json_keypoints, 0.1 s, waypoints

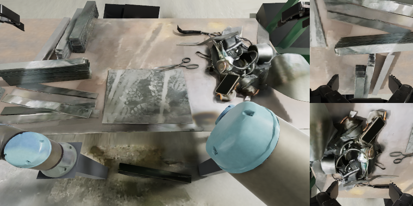R 374 -500 429, 50 -2 -87, 1 100 -1, 88. L 378 508 417, 48 2 -88, -2 100 1, 88. Camera -132 9 743, 50 -2 -86, -2 -100 1
{"right": {"points": [314.3, -498.2, 532.8, 373.4, -553.8, 429.3, 374.6, -446.3, 428.1]}, "left": {"points": [320.3, 505.3, 522.0, 376.9, 561.8, 417.6, 379.3, 454.3, 416.1]}}

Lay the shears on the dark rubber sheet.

{"left": {"points": [363.6, 477.4, 534.2, 421.1, 530.7, 428.6, 413.6, 423.5, 425.2]}}
